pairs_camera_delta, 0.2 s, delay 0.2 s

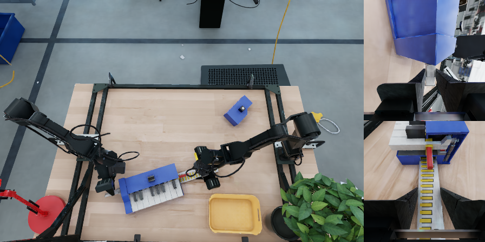R 66 232 984, -60 50 63, -29 -87 41, 46. L -293 299 927, 24 93 26, 18 22 -96, 20. Camera 1013, -2 -42 -91

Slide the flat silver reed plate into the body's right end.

R: position x=-7 y=+2 z=-1 rotation rx=-0.1 ry=-0.1 rz=+0.2 grip=-11 | L: position x=+0 y=+0 z=+0 rotation rx=+0.0 ry=+0.0 rz=+0.1 grip=-13
